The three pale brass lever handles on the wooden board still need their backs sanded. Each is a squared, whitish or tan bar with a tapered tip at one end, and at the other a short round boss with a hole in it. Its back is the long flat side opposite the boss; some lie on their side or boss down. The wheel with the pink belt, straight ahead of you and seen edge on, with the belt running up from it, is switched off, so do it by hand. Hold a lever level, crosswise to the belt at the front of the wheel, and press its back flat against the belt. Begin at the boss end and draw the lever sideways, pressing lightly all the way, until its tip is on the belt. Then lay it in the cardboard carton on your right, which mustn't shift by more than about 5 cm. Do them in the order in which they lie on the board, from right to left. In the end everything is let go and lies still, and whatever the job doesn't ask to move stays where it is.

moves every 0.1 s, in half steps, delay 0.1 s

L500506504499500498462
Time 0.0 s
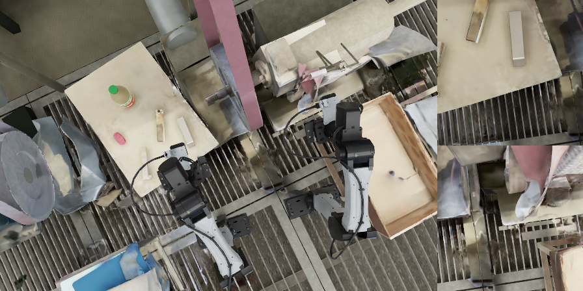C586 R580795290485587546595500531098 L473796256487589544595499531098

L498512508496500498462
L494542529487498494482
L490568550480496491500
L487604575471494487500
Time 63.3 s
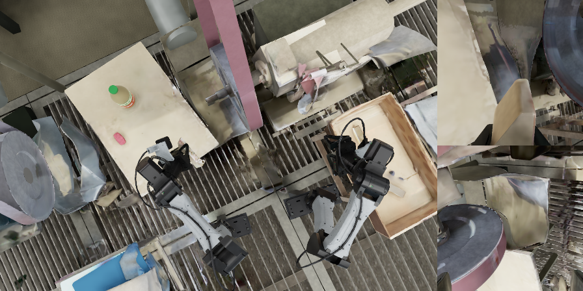C586 R584801269464578552529562427071 L472827271529566570579442522019

R367498488533430492500 L520456502516504495490
R373510487528438493500 L520456502517504497490
R376518488527442491500 L518456503515504498490
R373524490532442490500 L517462501512504497490
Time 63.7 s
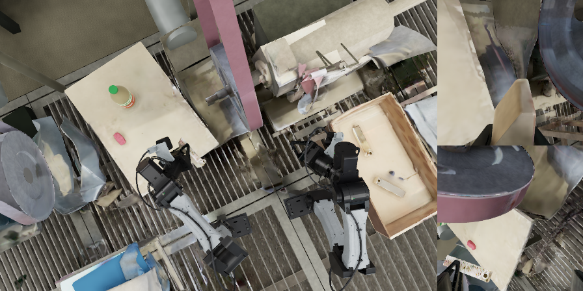C586 R560799267443566549558574467071 L473825271530564571578441521019

R367530491536440490500 L511478503508502498490
R363540489539438491500 L505488501
R359550491543436491500 L501494502
R359564491546434491500
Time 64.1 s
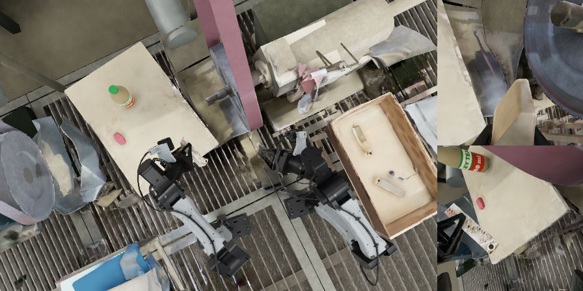C586 R533801265424553537562577515071 L475822272531560573577439517019

R358568489549432492500
R366572487548430495500
R370574482550430498500
R395570476542438500500
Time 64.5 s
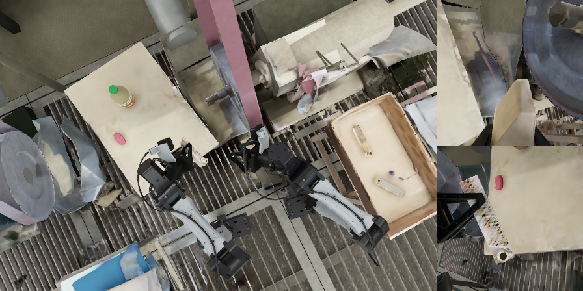C586 R509811267414545523550568553071 L475822272531560574577439517019

R416558473535444500500
R449542477522460498500
R466528478513472499500
R480512482508482502500
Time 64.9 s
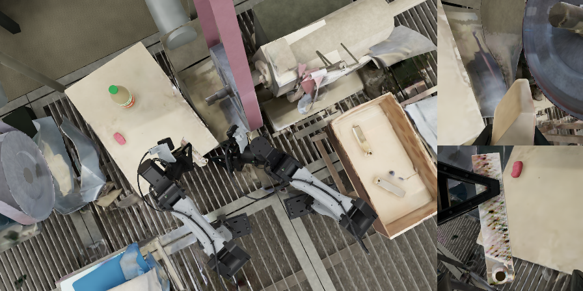C586 R500818265410542511537560571071 L475822272531560574577439517019

R485510483505486501500
R489512486502490499500
R490516487501492497500
R491516489499492498500
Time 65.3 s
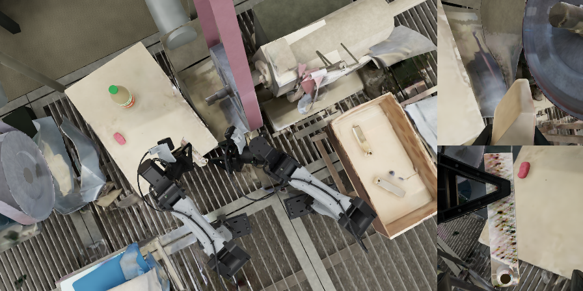C586 R499817265409541510534558574071 L475822272531560574577439517019

R491516489499492498500
R492512491499494498500
R496508493
R498502497
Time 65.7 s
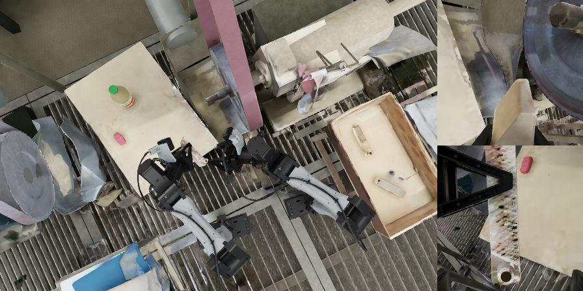C586 R498819263409542507533558574071 L474822272531560574577439517019

hold
hold
R496504500500500500510
R489506502500500500510
R472514500500500500505
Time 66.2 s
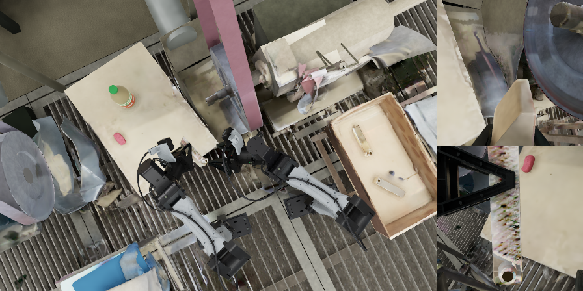C586 R497819263409541507532558575080 L474822272531560573577439517019

R457518502
R448522506502502499500
R443516513
R445500517502506503500
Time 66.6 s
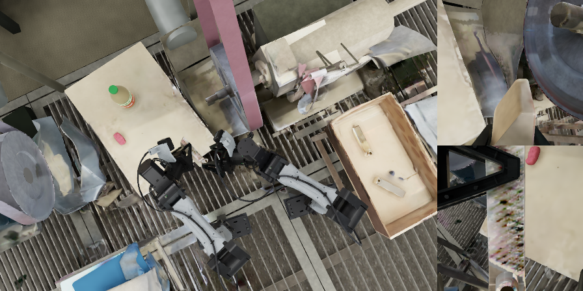C586 R491825262410543503530558576081 L474822272531560573577439517019

R447486520503506505500
R457476521503506505500
R465474519503506505500
R474472518504506507500
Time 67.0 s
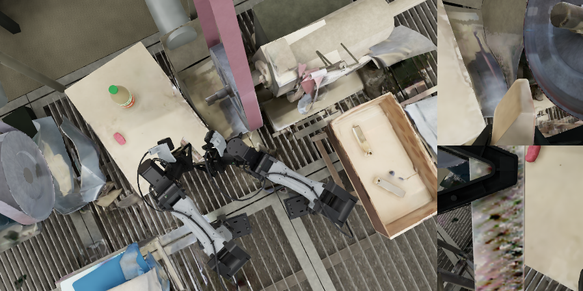C586 R484829262410544502530557576081 L474822272531560573577439517019

R481470518504508507500
R485470518503508505500
R485468518501506506500
R486468515501506506500
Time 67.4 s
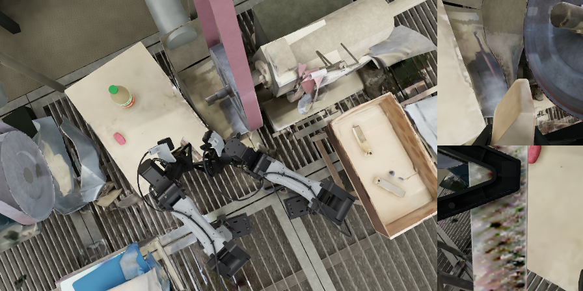C586 R483829262410544503530557576081 L474822272531560573577439517019

R486470515501506506500
R491478512502506503500
R496488509
R498494504
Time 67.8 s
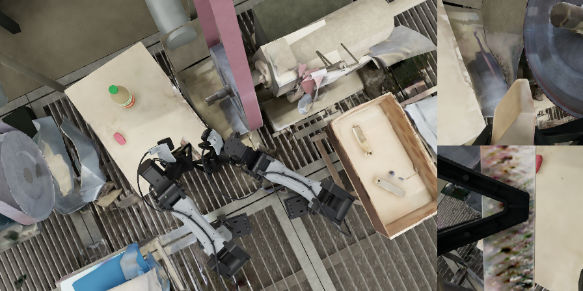C586 R482826264409542505530557576081 L474822272531560573577439517019

hold
hold
hold
hold
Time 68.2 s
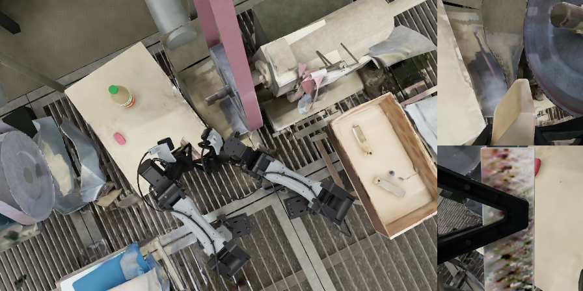C586 R481826264409542506531557576081 L474822272531560573577439517019

R500500500500498500460
R500500500501498502460
R500500500501500502460
R500500500500500500460
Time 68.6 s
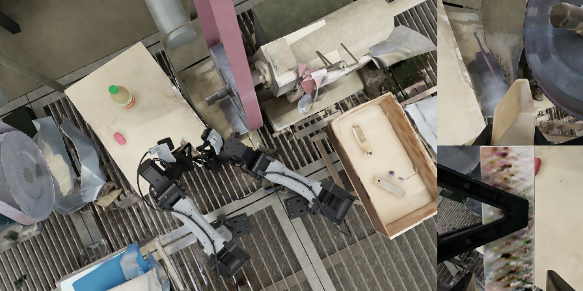C586 R481826264409542506531557576036 L474822272531560574578439517019

R500500500500500500469
R500502500500500500474
R500502500500500500474
R500502500500500500474
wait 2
R500502500
R502502499
R502502499 L500500500500500500540
L500500500500500500540
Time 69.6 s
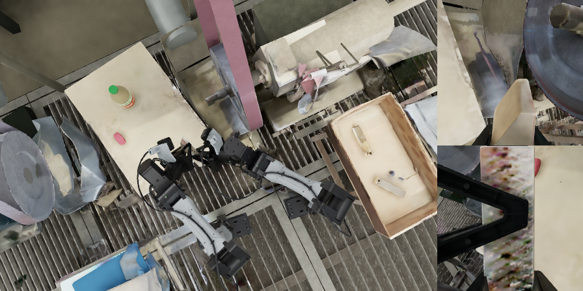C586 R481826264409542506531557576027 L474821272531560574578439517024

L502504499499500498530
R502488499 L501518495
R502484496 L500522496493500497500
R502484496 L500520496493500497500
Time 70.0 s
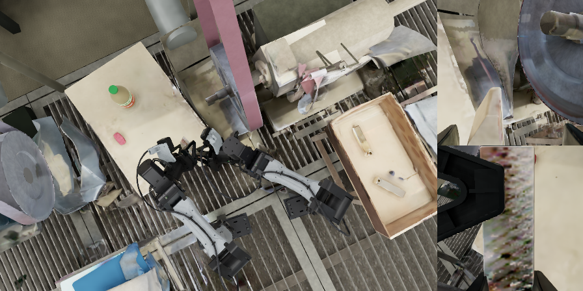C586 R481828264410543506533557575027 L474819272531558575578439515059

R502486496 L500520496493500497500
R502486496 L500520496493500497500
R501486497 L500518496495500499500
R501484497 L500516496
R501486497 L500512496
R499488498 L500512496
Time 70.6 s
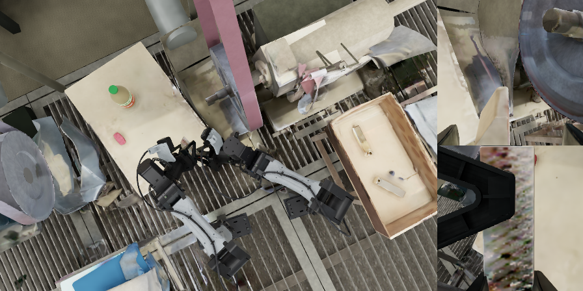C586 R482827264410543506532557576027 L474820272532559574578439515059

R499496498504498502490 L497504490
R498500497508498502490 L494496485
R498500492533496501490 L486476469
R498502489556494499490 L472456454
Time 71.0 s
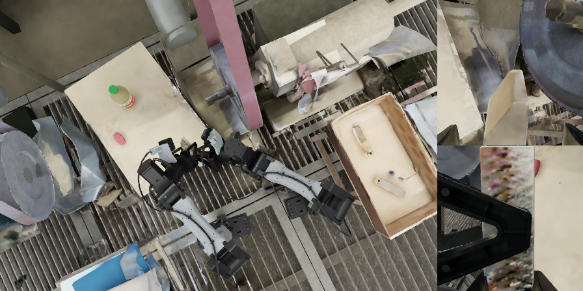C586 R481826264409541507531556577027 L476822270534561572576438517059

R504500491584496496490 L470436462504500514500
R512500497604498494490 L475426478504504526500
R526504505618504488490 L486434492496506533500
R539506514624508482490 L486446497489504539500
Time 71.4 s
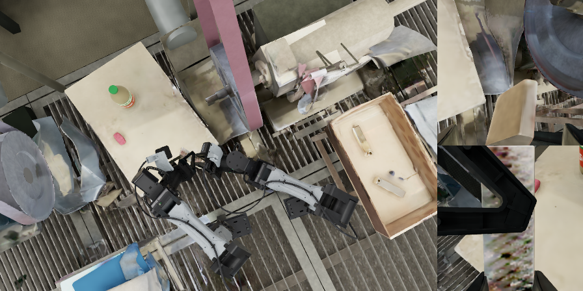C586 R482825258407532517523516596027 L474816262533566567577440521059

R556506523627514475490 L488460500490502534500
R567506530627518471490 L491470501493500527500
R584504536627522466490 L490476499499498517500
R594504537624524461490 L491474501503498512500
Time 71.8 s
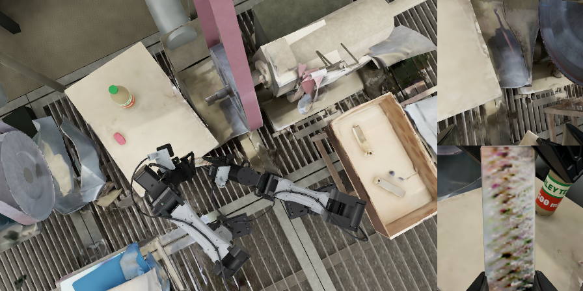C586 R489825257409523533523463590027 L473814262526574562583450524059

R608506540618528455490 L492472502504498511500
R615506541613532451490 L495470503506500510500
R624506545605534449490 L495470503508500509500
R629506544599536448490 L499476503506500506500
